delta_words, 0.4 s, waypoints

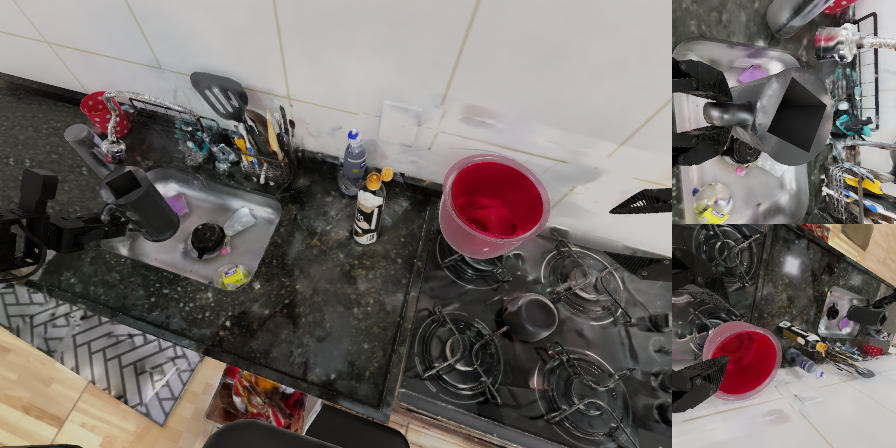R 396 448 219, -56 73 39, 27 -28 92, 59. L -505 718 380, 27 77 58, 92 -2 -40, 24. Camera 815, 0 89 46, 100 0 0

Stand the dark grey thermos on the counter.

R right 0 tipaway 0 open 1 L right 10 up 74 near 8 tipaway 2 cw 1 tipright 2 close 24
